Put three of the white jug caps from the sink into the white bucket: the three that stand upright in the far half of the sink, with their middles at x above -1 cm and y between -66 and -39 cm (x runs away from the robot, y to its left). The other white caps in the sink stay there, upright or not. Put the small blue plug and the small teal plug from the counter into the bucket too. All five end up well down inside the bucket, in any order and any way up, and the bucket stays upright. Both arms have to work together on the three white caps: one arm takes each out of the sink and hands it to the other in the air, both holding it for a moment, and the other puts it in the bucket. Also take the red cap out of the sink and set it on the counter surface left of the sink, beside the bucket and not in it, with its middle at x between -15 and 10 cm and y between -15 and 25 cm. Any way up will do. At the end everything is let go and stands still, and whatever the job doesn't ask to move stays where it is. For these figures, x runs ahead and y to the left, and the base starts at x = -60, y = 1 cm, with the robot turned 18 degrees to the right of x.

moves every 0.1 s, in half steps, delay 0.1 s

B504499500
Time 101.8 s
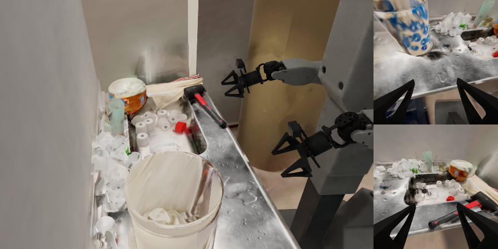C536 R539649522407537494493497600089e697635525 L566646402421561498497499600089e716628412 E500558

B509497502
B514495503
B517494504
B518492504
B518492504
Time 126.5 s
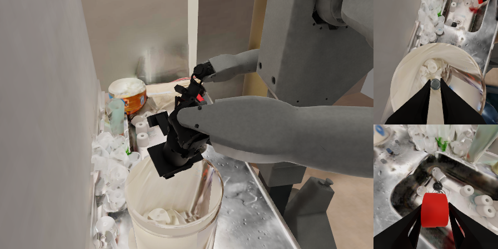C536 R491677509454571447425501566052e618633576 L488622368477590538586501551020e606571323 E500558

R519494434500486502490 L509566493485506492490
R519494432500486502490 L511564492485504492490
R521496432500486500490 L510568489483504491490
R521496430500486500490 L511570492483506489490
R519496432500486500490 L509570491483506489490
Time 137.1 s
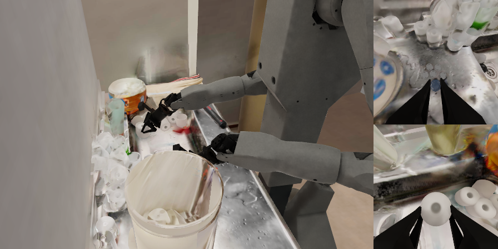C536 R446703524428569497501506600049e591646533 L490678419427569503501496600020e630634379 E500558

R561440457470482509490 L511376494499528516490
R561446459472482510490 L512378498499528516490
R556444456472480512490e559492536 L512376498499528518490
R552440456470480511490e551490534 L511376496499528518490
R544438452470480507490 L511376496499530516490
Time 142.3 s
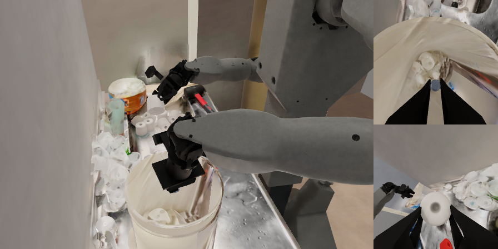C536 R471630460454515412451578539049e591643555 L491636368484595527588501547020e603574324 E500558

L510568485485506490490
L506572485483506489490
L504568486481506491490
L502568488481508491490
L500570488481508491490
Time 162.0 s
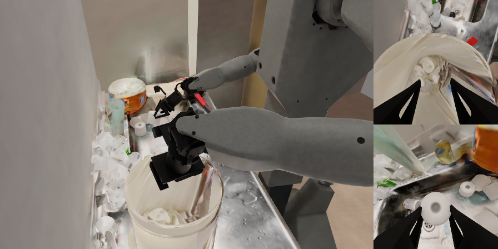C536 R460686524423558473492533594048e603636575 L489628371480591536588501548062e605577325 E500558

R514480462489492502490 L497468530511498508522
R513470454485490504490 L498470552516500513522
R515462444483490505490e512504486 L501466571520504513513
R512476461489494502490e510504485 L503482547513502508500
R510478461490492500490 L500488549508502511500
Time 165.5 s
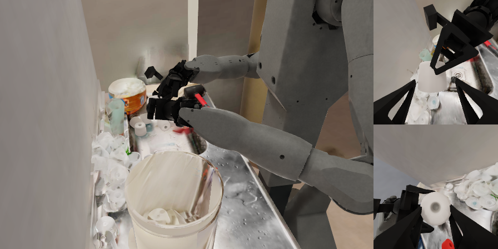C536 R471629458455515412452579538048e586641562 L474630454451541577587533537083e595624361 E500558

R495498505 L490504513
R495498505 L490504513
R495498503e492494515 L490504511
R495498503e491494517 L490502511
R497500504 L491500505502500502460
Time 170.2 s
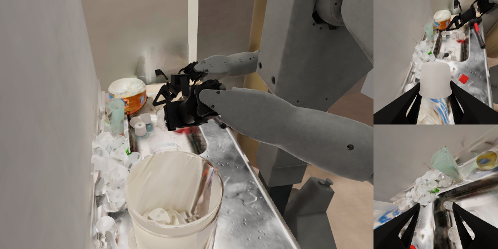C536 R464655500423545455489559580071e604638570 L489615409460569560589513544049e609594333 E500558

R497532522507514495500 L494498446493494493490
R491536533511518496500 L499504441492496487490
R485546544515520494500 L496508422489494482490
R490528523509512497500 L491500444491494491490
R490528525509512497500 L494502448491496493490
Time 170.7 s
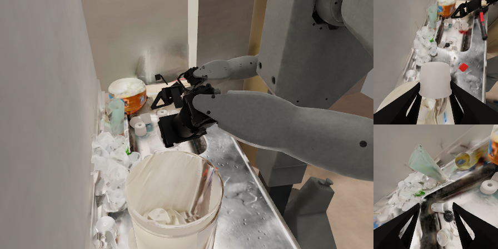C536 R462665508420552471503552586071e605640566 L488616393465577553588507547049e609585328 E500558

R484534536513518496500 L501512441490496488490
R481548544515520494500 L500520421486494484490
R488528522509512497500 L497506445489494490490
R486528524509512497500 L497516455487498492490
R481538533513516496500 L505536454484502487490
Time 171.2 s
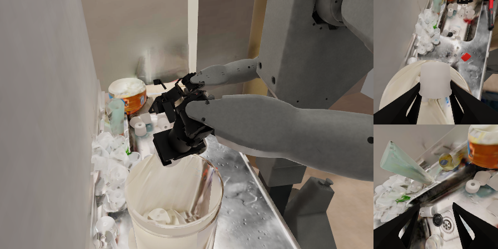C536 R459674517419557487515543589071e604641562 L488619380471585545587503550049e608580326 E500558

R477552543515520492500 L507550440482500485490
R477552541515520492500e478512462 L504548448482500487490
R476552539515518492500e474512459 L508554461480504489490
R476556539513518492500 L509558471481504491490
R482532525507512495500 L504536486491502494490
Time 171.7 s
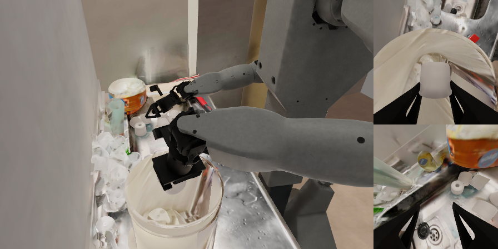C536 R454687527422563508532528590071e599643555 L491632369483594530588501548049e605579326 E500558

R481530527509512495500 L508540489491504493490
R478542535513514492500 L514554486486506488490
R475558541514516490500e461508453 L513564480482506487490
R480534523509510495500e477508456 L507540493491504491490
R483534518507510493500 L509534495491502491490
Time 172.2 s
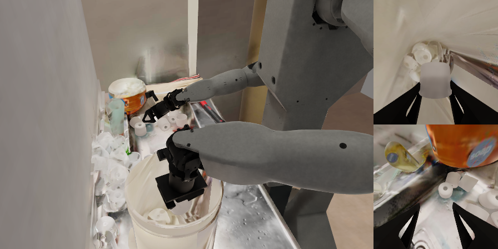C536 R449698537428566524544516588071e592644550 L494646365493598519590498544049e602582327 E500558

R483540516507510491500 L511536492490502488490
R480542525509512491500 L512542490490502488490
R481528519509508495500e469502463 L511536498494502489490
R486520512507506497500e480502462 L508526501495502491490
R491520505503506496500 L504516499495502493490
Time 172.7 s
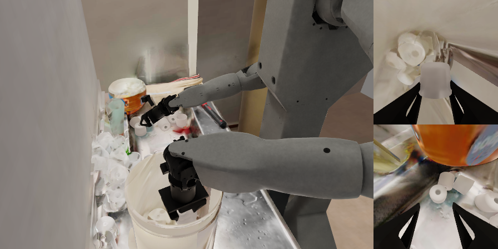C536 R446706544434567535552507585071e585645543 L498656364503599512591492542049e599585329 E500558

R494520501503504496500 L505512497497500495490
R493514505 L503510496497500495490
R493510507502504498500e488500472 L506512499
R493510507503504496500e489500466 L506512501499500496490
R494512499501504496500 L506512501499500496490
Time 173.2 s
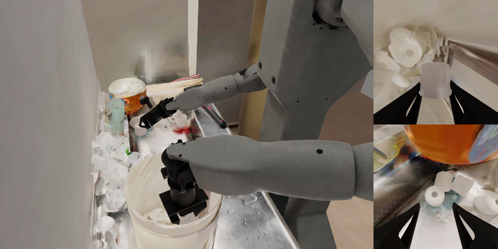C536 R444710547438568539555503583071e582645538 L499659363507599509591490541049e598586330 E500558

R493510495502502498500 L506514499497500493490
R494506501 L504508501
R496504499
Re501500484
R499498496e501500484
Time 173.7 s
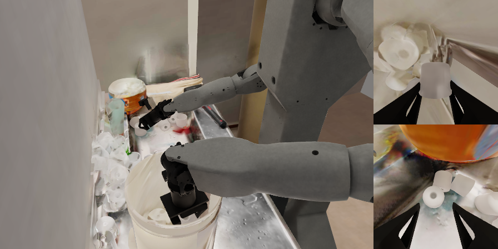C536 R443712547439568541557501582071e580645535 L500661363510599508590488541049e597587330 E500558

R501500492
R501500496
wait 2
R498506498 L500506500
R494510499 L500510498498502498490
R492514499 L502514498
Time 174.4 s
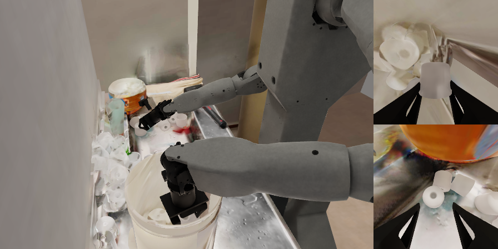C536 R443713547440568541557501582071e580645533 L500661363510599507590488541049e597587330 E500558

R492506499 L500510502
R492506499e493500483 L500510502
R492508499e491498482 L502514500498502498490
R492514497 L504516501
R494508497 L502512502
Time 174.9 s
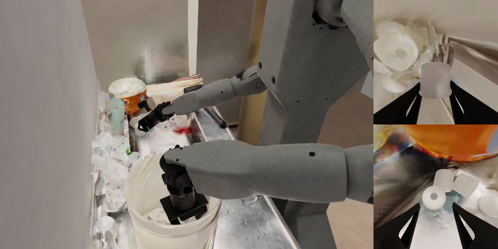C536 R442716547439568541557501582071e577645531 L500663362512599506590487541049e596588331 E500558

R492508501 L500510502
R492510501 L502512498498500498490
R489512502 L502514498
R492506501 L502512502
R491504503500500498500 L500512502500502498490
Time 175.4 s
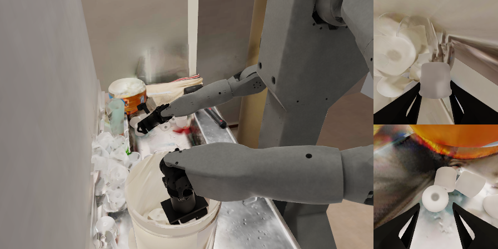C536 R441719547440569541557501582071e575644531 L500666362513599505590486541049e595589331 E500558

R489506502 L502514500
R487508504 L502516500498502498490
R487506504 L502516500499502496490
R489504506 L502518500
R491502509 L500514502e492498501
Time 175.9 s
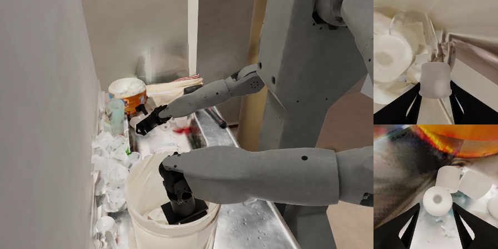C536 R439721547440569540557501582071e572644531 L501669362516599504590484540049e594590332 E500558

R488502510 L500514500498502498490e492496499
R488502510 L500512498
R488500510 L497510493
R493498507502500502460 L498504500498502500516
R495498503500500502460 L498504502500502500516
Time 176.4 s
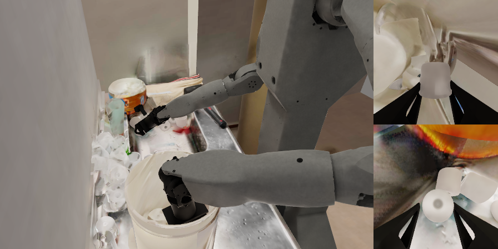C536 R437722548440569541557501582064e570643531 L502672362518598503590483540049e593590332 E500558

R497500504500500500460 L496500501500500500514
R499500504500500500460
R499500504500500500460
R500500502500500500460
hold
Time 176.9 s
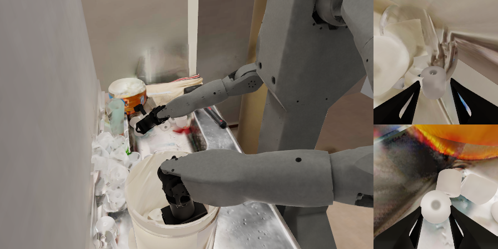C536 R437722548440569541557501582049e570643531 L501672362517598503590483539062e593590332 E500558

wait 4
R505472497500500502490 L496474501503500507500
R509444493499500504490 L489446502506498513500
R519410481494496511490 L480412501513496522500
R535402469490494513490 L473396492514492528500
R555422448484484514490 L472392498518490529500
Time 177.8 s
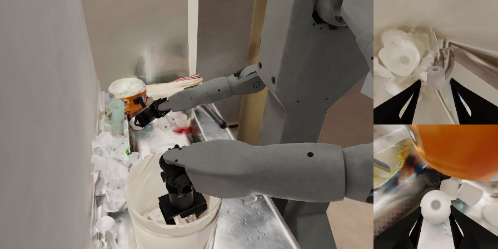C536 R437707546435566537554506584049e577644532 L497660364505599510591491541062e596586330 E500558

R566446427477476515490 L478400509520492527500
R563468433480476511490e594502509 L489418517519494519500
R555478444484482510490 L499434522519496511500
R546476451486484510490 L497440522519494509500
R526476466489490508490 L498460514511496506500
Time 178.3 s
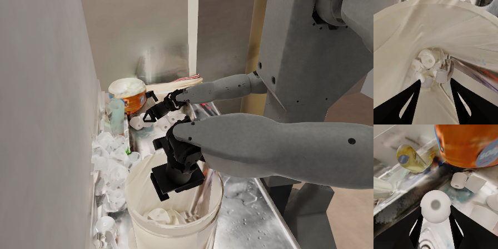C536 R449695532423562515537524590049e597646535 L490636367485595528588501547062e604577325 E500558

R528478464489488506490 L498458516511498508500
R533474459487486508490 L494446527515498510500
R540466452486482512490 L496438538519498511500e514496498
R534486467491488507490 L497460522511498508500e510500500
R529486468491490505490 L500478536511500508522
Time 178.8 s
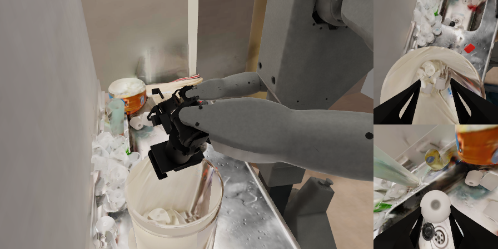C536 R456687520417556497522538590049e607645538 L488622373475589539587503550062e606575324 E500558

R529474460487486506490 L503482557515502510522
R528458448484482512490 L503468573520504513513
R521476467491488507490 L501478547513502510500
R523484471491488503490 L504492549509504509500
R521472459487484506490 L504496563508506513500
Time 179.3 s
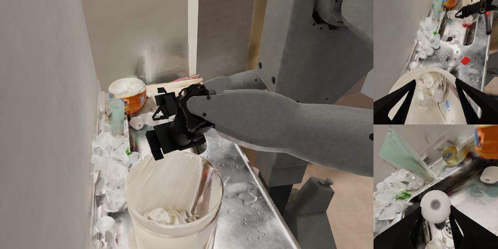C536 R461681511415550482509547588049e614644541 L487615385467581549587506550083e608578325 E500558

R520458449485480508490 L507494584512508516500
R517474466491488505490 L507496560509506509500
R513476470491488503490 L506496554509506509500
R511468457487484504490 L501494561510506514500
R511458445485478506490 L502492579511508518500
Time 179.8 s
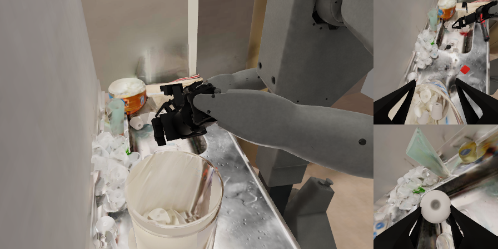C536 R465673501416543466495556583049e616643544 L487615399461573556588512546083e609584328 E500558

R508470465489486504490 L507498560509506509500
R503470470491488503490 L507500558509506509500
R501462458488482502490 L502496563510506514500
R496450447485478504490 L504494580512508516500
R493462467491486505490 L507496560509506509500
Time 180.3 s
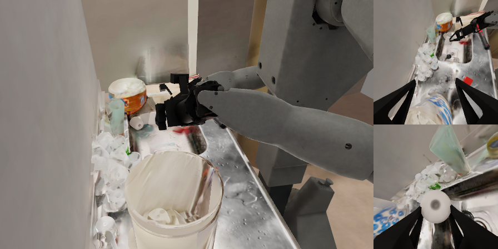C536 R467665490423537448481565574049e614643547 L487613415456564563588519543083e608593333 E500558

R493462467491488505490 L499504555509504509500
R497456455488482502490e477504494 L490508561508506513500
R499448443484478501490 L486508575511506518500
R493456465489486504490 L495508556509506509500
R495454465491488505490 L485512542507504509500
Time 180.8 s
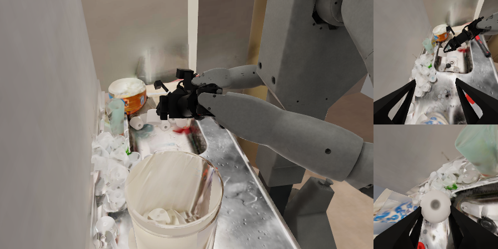C536 R466655480431529434469571563049e608644547 L487616431454554570589525539083e605604340 E500558

R505450456487484504490 L473522542506504511500
R506442446485482504490 L467528556510504514500
R500454464489488504490 L482522548509504507500
R501450466491488505490 L478518537505502507500
R509446459489486504490 L472526536505502509500
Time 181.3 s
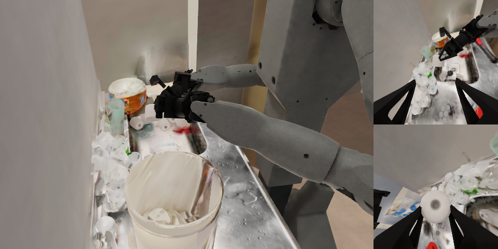C536 R467645470439520424460576552049e603644546 L482622443453546575588530537083e601614349 E500558

R514436450487484504490 L463528543507502509500
R505450466491490505490e476500510 L480520539505502505500
R505452470491492505490e477500515 L478516537
R511452467491492505490 L472518538501500504500
R505466481495496503490 L465518541
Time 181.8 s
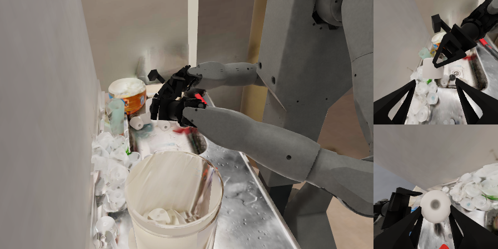C536 R470633461447512416453578541049e598645547 L476629451451542577587533537083e597620356 E500558

R504482490 L472518546
R501496496e492498515 L483508528502502502460
Re494498515 L491498509502500502460e496510515
L498496498502500500460e503506507
R496496501 L506500503502502498460
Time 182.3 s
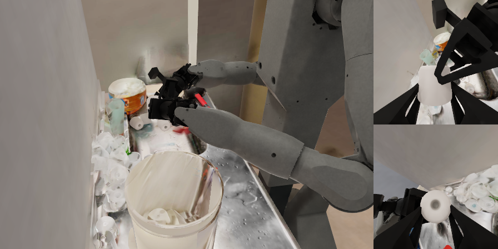C536 R472630458449510415451579538049e597644549 L470632458450541576586535538049e591624363 E500558

R496496501 L506500503502502500460
R498498502 L506498503500502500460
R498498502 L504498503500500500460
R498498502
R498500502
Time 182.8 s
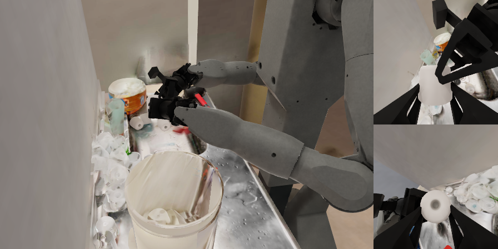C536 R472629458449510415451578538049e596644549 L470631457450540577586535538048e591624363 E500558

R498502502
hold
R498502502500500500519
R498502502500500500519
R498502502500500500517
R507500495 L495500495
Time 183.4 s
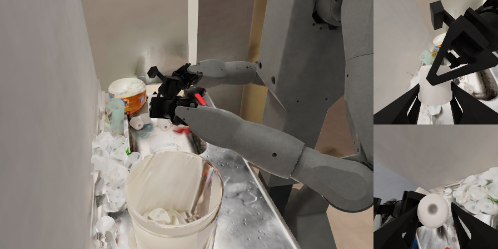C536 R470629459447509416452578539065e596644549 L471631458451540577586535537048e592624363 E500558

R507500495 L493498495
R507500497 L495500495
R505500497 L496500497
R512500512 L510486477
R518498527 L523470457
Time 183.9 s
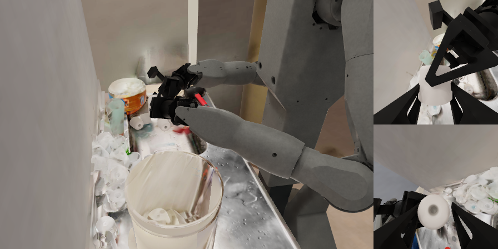C536 R471629459448509415451578539067e597644549 L472631458451540577586534537048e592624362 E500558

R524498540 L534462441496498497490
R521508550 L535464435495498493490
R517516557507504497500e523484558 L536460439495498493490
R517508535e514486553 L527476460497498495490
R519498533 L529480460493498493490
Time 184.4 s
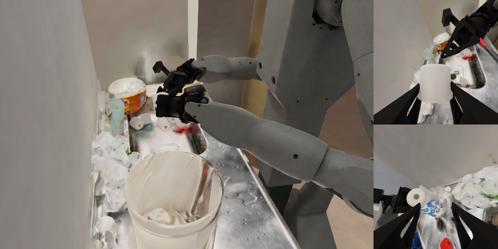C536 R475628469448509415451578538067e601642557 L478621445450543576586533538047e599617352 E500558

R518498541 L536478453492496487490
R521498550 L541470444490496486490e531458458
R516506537 L522476453491496493490e523470469
R517504533e515482545 L521488455492496489490
R518498537e514480551 L525490447492494485490
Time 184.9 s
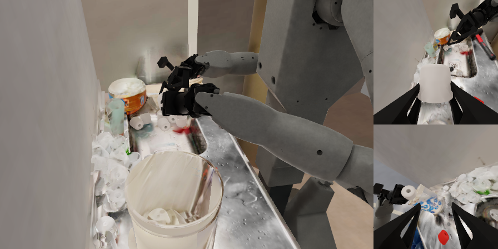C536 R479627478448510415452578539067e606639566 L485615433452552571588528540047e604608343 E500558

R517496545 L525486429488494484490
R511502536 L513488441489494490490
R511504520 L508500447490496488490
R512500516 L503502440492496485490
R511500520e509484530 L502506425491494482490
